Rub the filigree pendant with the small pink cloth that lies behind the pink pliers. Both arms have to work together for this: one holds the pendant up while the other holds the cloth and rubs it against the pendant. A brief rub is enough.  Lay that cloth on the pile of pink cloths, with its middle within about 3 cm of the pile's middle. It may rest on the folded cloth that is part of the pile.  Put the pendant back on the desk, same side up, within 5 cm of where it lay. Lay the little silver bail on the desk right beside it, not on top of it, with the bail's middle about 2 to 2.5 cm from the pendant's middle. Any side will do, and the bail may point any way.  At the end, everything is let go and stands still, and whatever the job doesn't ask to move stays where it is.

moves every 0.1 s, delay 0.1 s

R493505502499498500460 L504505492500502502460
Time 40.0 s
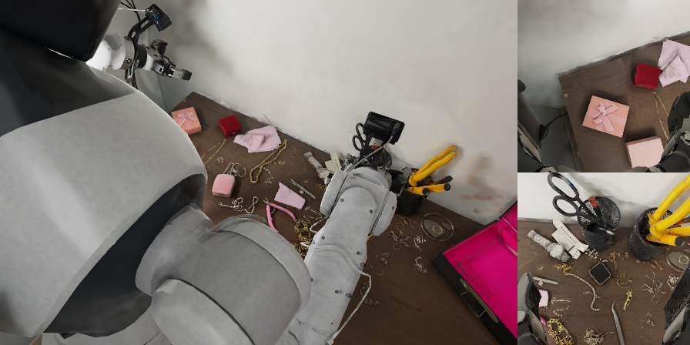C554 R562659371540555573588498453121e503657262 L446658457566556549561498421120e373651359

R486509504498495499460 L507510485500505504460
R479515506495487499460 L510515478500512509460
R476518506492482498469 L511517476501517514460
R478518505491481498481 L511517476501519515460
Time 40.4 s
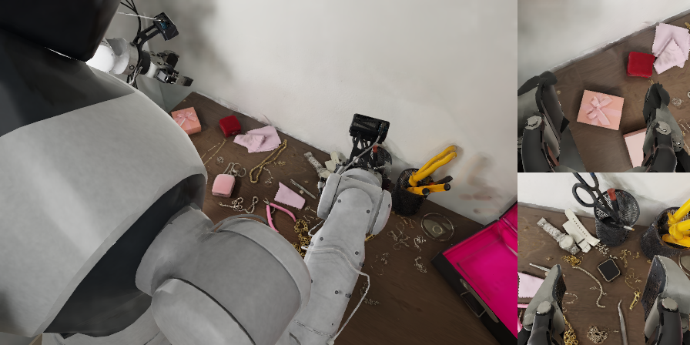C554 R555664373531558575593495465071e504657260 L449662450566563542551503414069e371650360

R478515506491480498492 L511516477501519515472
R480515506491480497500 L511517478501518515487
R480515507492480497500 L512517478501518515500e486485530
R480516506492479498500 L512517479501519515500e485481535
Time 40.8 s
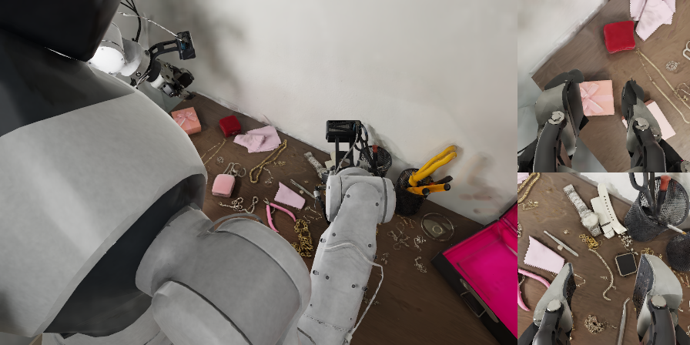C554 R545670376511567573599490495057e512655260 L453669440560576525524513404034e367647368

R481517506491479498500 L509518480501519516500
R482517506491480497500 L510518479501519516500
R481516507492480497500 L512518479501519515500e504483534
R481517507492480497500e528488515 L512518480501519515500e506481536
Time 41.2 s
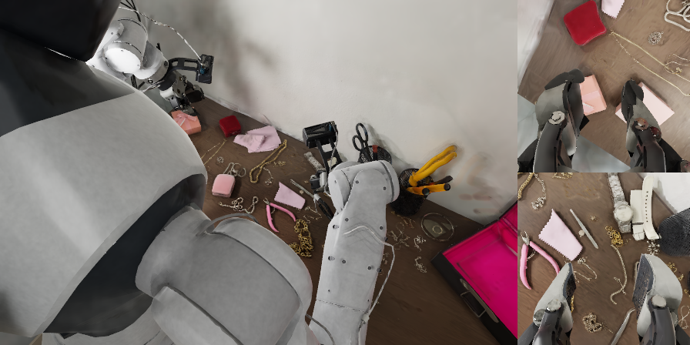C554 R535678378491576565596488527057e521652265 L457677431546588511494516401034e366641380

R482517506491480497500e530486517 L509520482502519516500
R483518505491480497500 L511520482502519515500
R483518506492480497500 L512519482501519515500e525489526
R483519507492480497500e522485526 L512520483500519515500e524480534
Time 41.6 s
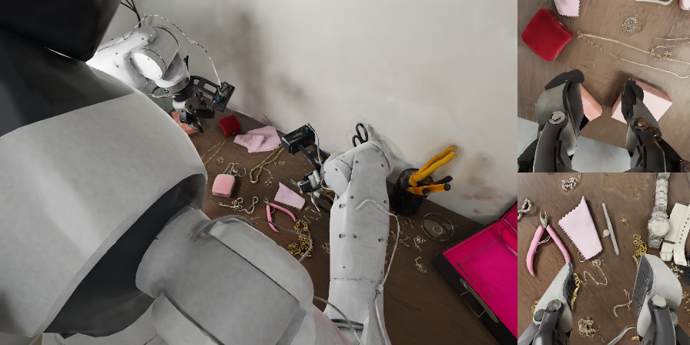C554 R527686380477584550583490555057e530648272 L461685423528596503464513407034e372636392

R483519507492480498500e524482529 L510521487502519516500
R488521505491479497500 L509523488502518516500
R487521505491480497500 L511524488502518515500
R487520506494485498500 L510524493502512509500
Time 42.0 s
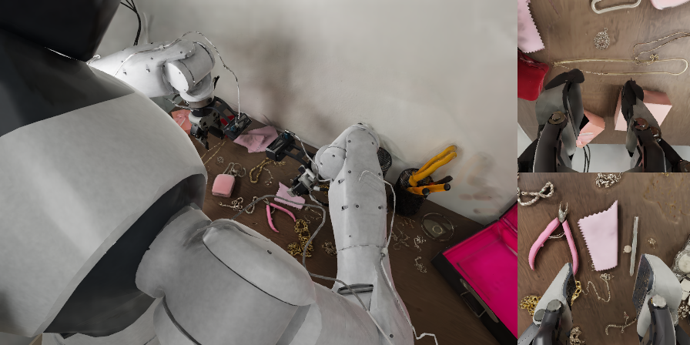C554 R519694381467589530562496579057e537643283 L465695417506600499439503420034e384630403

R490520506496490498500e507489520 L510524495501505504500
R494517503498496499500e511488511 L506520497e512494506
R500513501 L504516497e508489509
R503507499 L500506504
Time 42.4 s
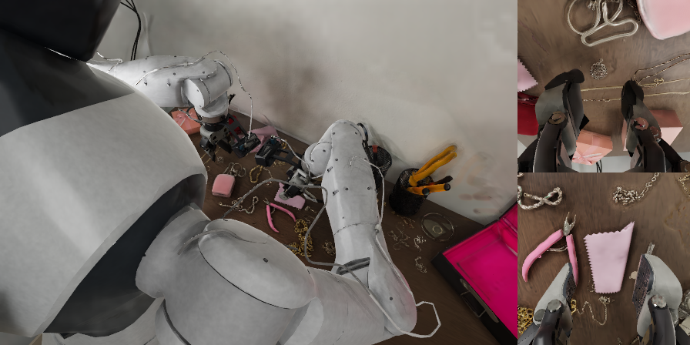C554 R515702383465591522552499586057e538640291 L469703414501600499433500425034e392628405

R500503500 L499502502
hold
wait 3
L501502500500499500500
L502505500500497500500
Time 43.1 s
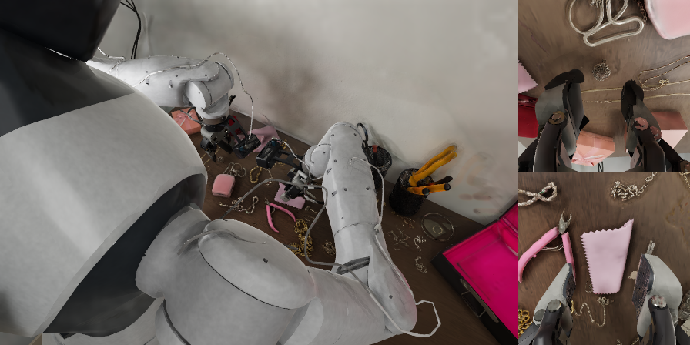C554 R516703383465591522552499585057e538640291 L469704415500600500434500425034e393626406

L502507499500497500500
L501507499499497500500e505489508
L500507499499497500500e505485511
L498506505502498501500
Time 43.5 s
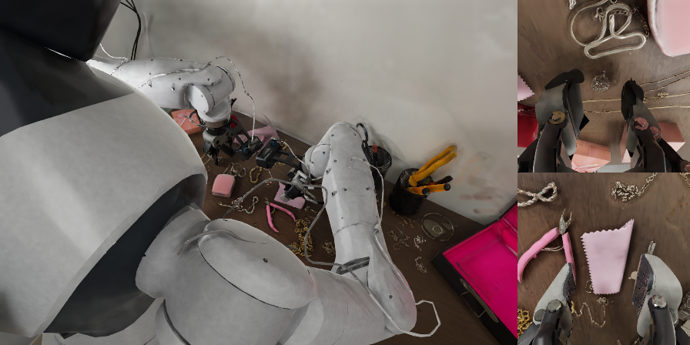C554 R515703383465591522552499586057e538640291 L470707414501600499437500422034e394625407

L499506502
L500505499
L500504498e504492505
L499505498e504490507
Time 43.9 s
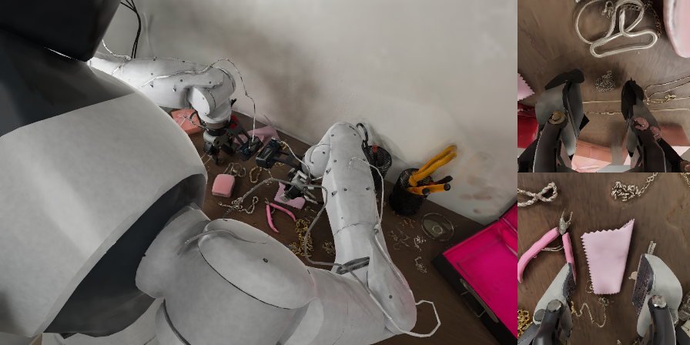C554 R515703383465591522552499586057e538640291 L470709415500600500438500421034e395623408

L498503503
L499503502
L499504501
L499505500
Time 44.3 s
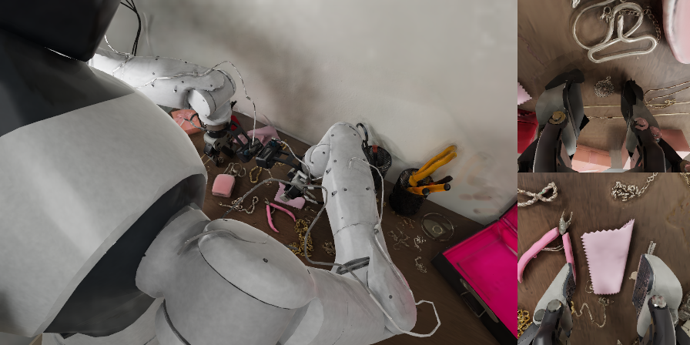C554 R515703383465591522552499586057e538640291 L471710415501600500438500421033e396621410

L500500500
hold
hold
hold
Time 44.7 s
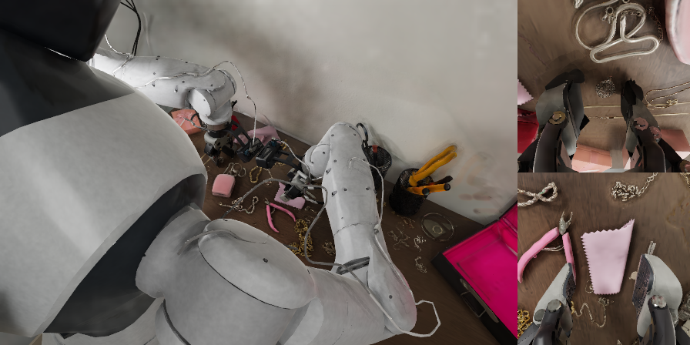C554 R515703383465591522552499586057e538640291 L471710415500600500438500421033e396621410

hold
L500501500500500500494
L500502500500500499494
L500502499500500500489
L499503499500500500489
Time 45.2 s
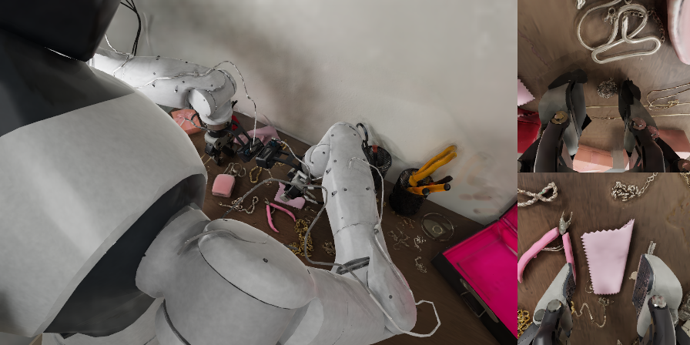C554 R515703383465591522552499586057e538640291 L471710415501600500438501421027e396621410

L499503500500500500489e502494503
L499501500500500500489e501493504
L498501500500500500491
L498501500500500500491
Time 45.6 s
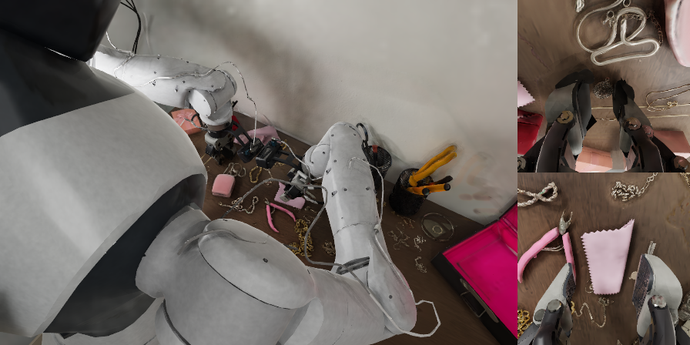C554 R515703383465591522552499586057e538640291 L471710415501600500438501421017e397620411

L498501500500500500494
L498501500500500500494
L498501500500500501504
L498501500
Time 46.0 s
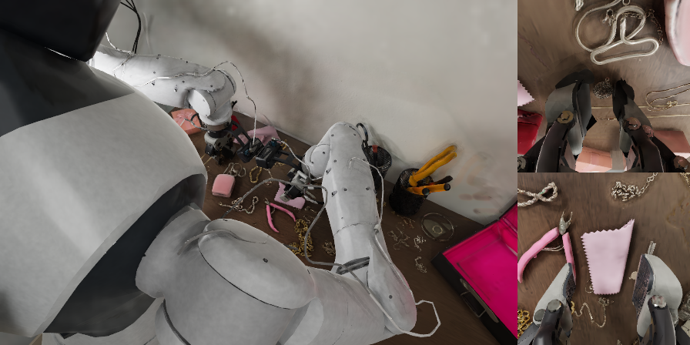C554 R515703383465591522552499586057e538640291 L471710415501600500438501421017e396619411

hold
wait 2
R500502500499500499500 L500492500500500499490
R501504501498500498500 L500483500499500498490
R501503501497500495500e509489509 L504475499494498490490
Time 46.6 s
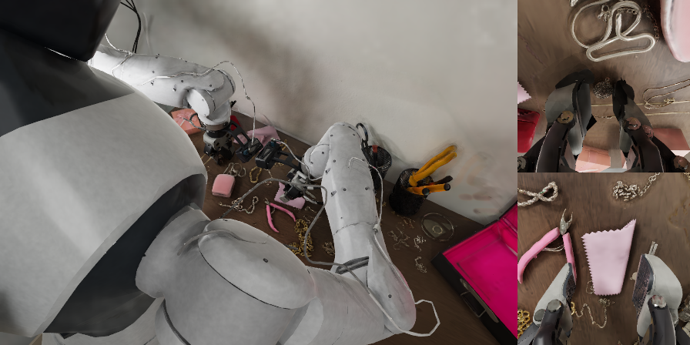C554 R515704383466592521552500586057e538640292 L470709414501600500438500421017e394619411

R502500502496500493500e512485512 L507471499489496482490
R504499501496499491500 L505472499488495480490
R504500502496500491500 L505473497488496480490
R501500502496500492500 L507474495488496481490
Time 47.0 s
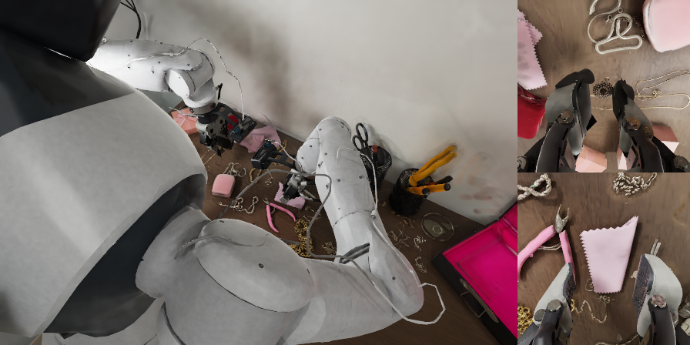C554 R516705383475596515552500586057e540636296 L472698413525596485443502418017e382615412

R501500503496500492500e507484517 L507475496488495481490
R501500502495500492500e509480519 L509475494487496480490
R505500502495499490500 L509476493487496481490
R504500502496499491500 L511479492488496482490
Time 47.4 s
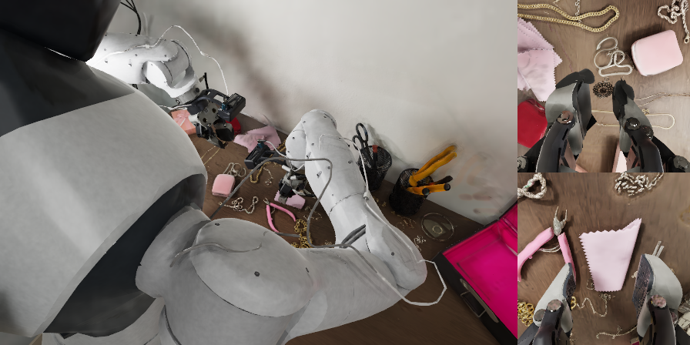C554 R516706383486599508552500585057e541632302 L476688411552580471449502414017e371613410

R501500502496500492500 L512480491488496482490
R502500502496500492500e502484518 L509485493492497488490
R501500502496500493500e504480520 L506490496496498494490
R506499503498499495500 L506493498499499497490
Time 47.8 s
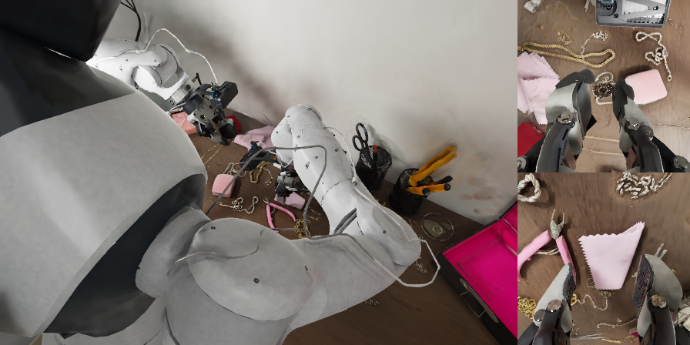C554 R515707383497600501552500586057e540630308 L480681407568563463453500412017e366614407

R503498502 L503496499
R502499501 L502497500
R502498501 L502497500
R502498501 L502498501
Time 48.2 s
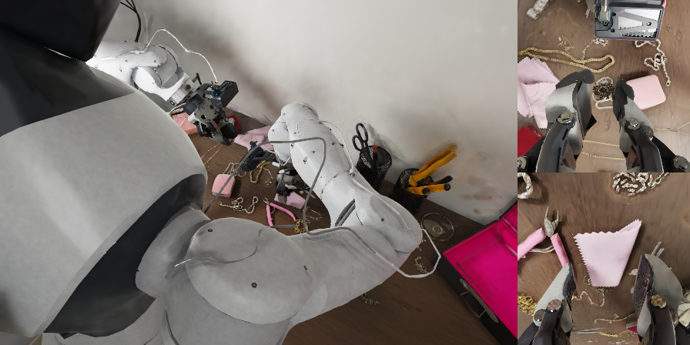C554 R516707383500600500551500586057e541627311 L481680407570562463453500412017e366614407

L502497501
L501498500
hold
hold
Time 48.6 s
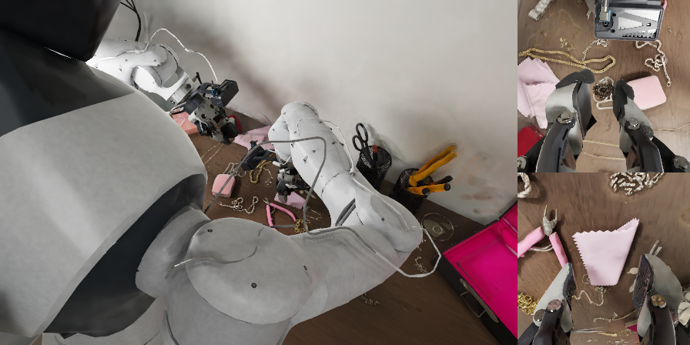C554 R517707383500600500551500586057e541627311 L481680407570562464453501412017e366614407

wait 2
R500502500
R500504501
R500506501
R498506500e504489506
R497506499e505487507
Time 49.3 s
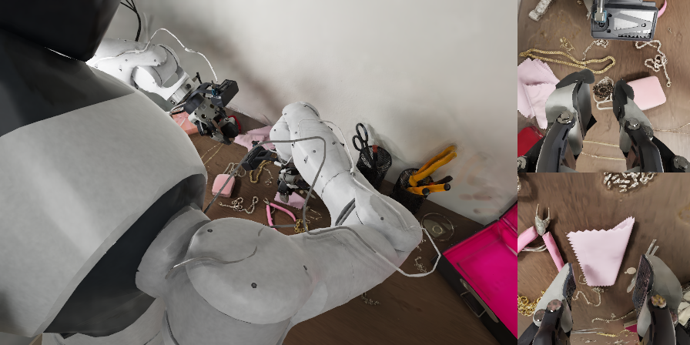C554 R517708384499600501552500586057e541626311 L481680407570562464453501412017e366614407

R503503500
R501503501
R499504500
R499505500e501494504
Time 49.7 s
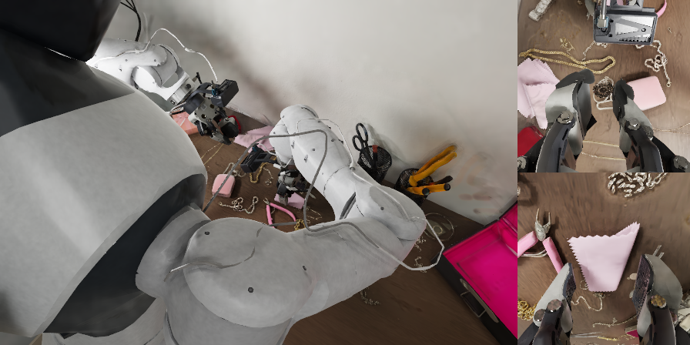C554 R517710384500600500551500586057e542623313 L481680407570562464453501412017e366614407

R498506500e501493505
R501504501
R500505500
R500500500
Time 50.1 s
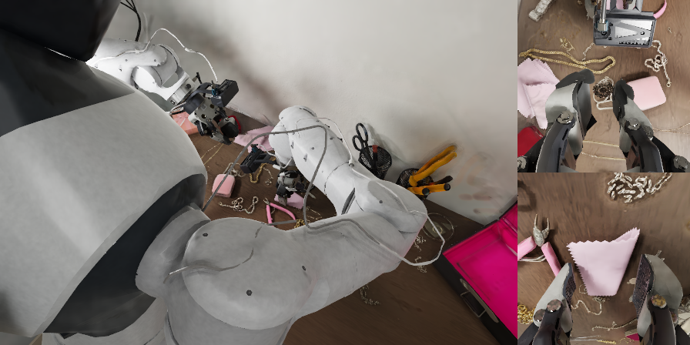C554 R517711384500600501551500586058e542622314 L481680407570562464453501412017e366614407

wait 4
R500501500500500500494
R500502500500500500494
R500502500500500500489
R500502500500500500489
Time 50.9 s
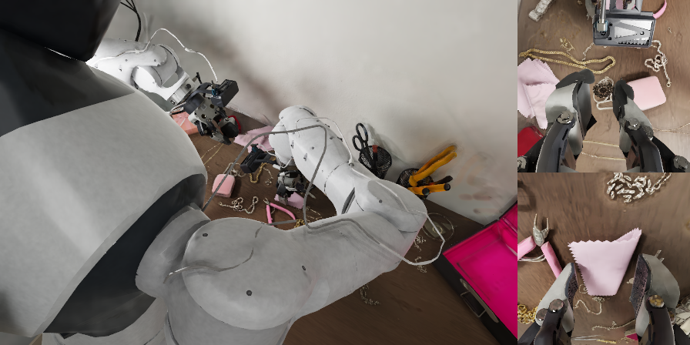C554 R517710384500600501551500586052e542622314 L481680407570562464453501412017e366614407

R500503500500500500489
R500502499500500500489e502493503
R501502499500500500489e503492503
R502502499500500499489
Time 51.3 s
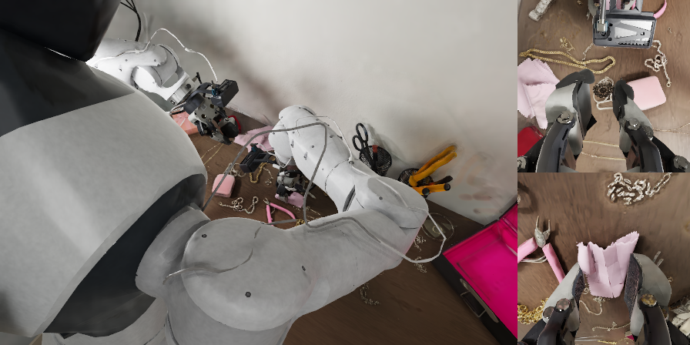C554 R516710384499600501551500586037e542621314 L481680407570562464453501412017e366614407

R504502498500500499489
R502501498500500500489
R502501498500500500489
R501501499500500500489e500497503
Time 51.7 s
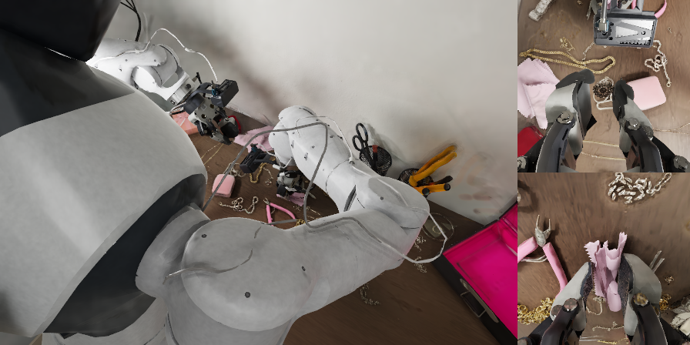C554 R516710384499600501551500586022e543620314 L481680407570562464453501412017e366614407

R501501500500500500489e500497503
R501501500500500499490
R500501500499500500490
R499501500499500500494
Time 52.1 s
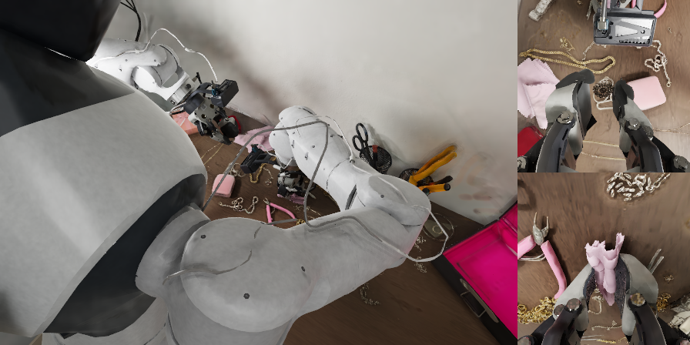C554 R517710384500600501551499586018e543619315 L481680407570562464453501412017e366614407

R499501500500500500494
R499501499500500500494
R499501499500500500504
hold
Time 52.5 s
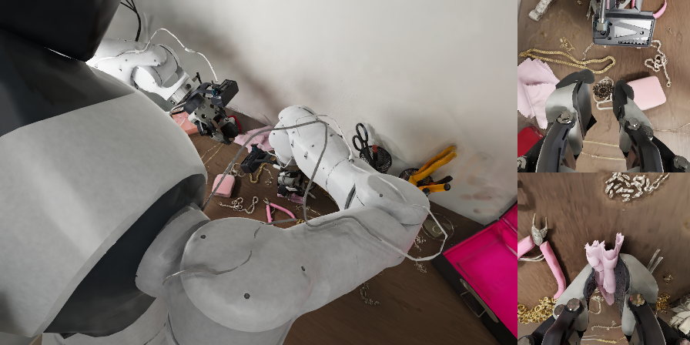C554 R517710384500600501551499586018e543619315 L481680407570562464453501412017e366614407

hold
hold
hold
hold
